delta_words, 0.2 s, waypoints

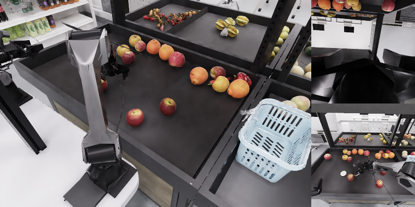R -200 581 761, -2 91 42, -100 2 -9, 85. L -532 428 794, 51 13 85, -86 8 51, 86. Camera 700, 0 70 71, 100 0 0

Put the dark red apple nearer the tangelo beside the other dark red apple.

R right 33 down 7 near 16 tipaway 2 cw 3 open 1
